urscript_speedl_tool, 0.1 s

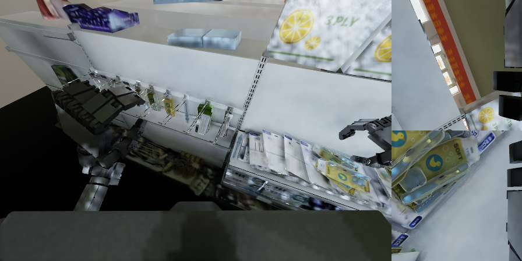R 649 463 285, 16 97 20, -44 25 -86, 74, tips -106 -35 153, -143 -112 151, -123 -134 152, -51 -80 42, -35 -101 42. L -175 268 291, 54 22 81, -12 -94 33, 57, tips -108 50 146, -128 110 145, -104 127 148, -47 84 40, -28 103 41. Base. Camera 687, 0 77 63, 100 0 0

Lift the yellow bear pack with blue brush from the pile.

speedl(in_tool([0.217, 0.089, 0.086, -0.31, -0.39, 0.82]), a=5) # right
rq_move(141) # right
set_thumb([0.000, 0.000, 0.000]) # right
set_index([0.000, 0.000, 0.000]) # right
set_middle([0.000, 0.000, 0.000]) # right
set_ring([0.000, 0.000, 0.000]) # right
set_little([0.000, 0.000, 0.000]) # right
speedl(in_tool([-0.002, 0.001, 0.004, 0.00, 0.00, 0.00]), a=5) # left
rq_move(170) # left
set_thumb([0.000, 0.000, 0.000]) # left
set_index([0.000, 0.000, 0.000]) # left
set_middle([0.000, 0.000, 0.000]) # left
set_ring([0.000, 0.000, 0.000]) # left
set_little([0.000, 0.000, 0.000]) # left
set_base([0.000, 0.000, -0.01])
